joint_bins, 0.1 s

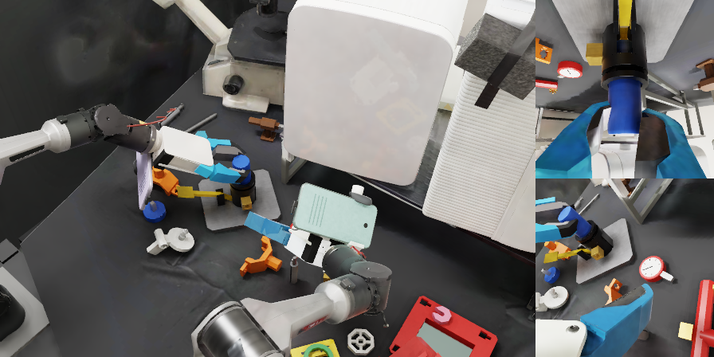R joints -15 94 -58 67 63 61, 389 -142 135, 47 69 -56, 51 -73 -47, 135. L joints -10 101 -73 -45 35 19, 484 18 119, 57 -53 -62, 69 72 2, 27. Camera -191 -482 1119, 53 34 -78, 54 -84 0

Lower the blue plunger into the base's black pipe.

128 128 128 128 128 128 255 128 128 128 129 128 127 0
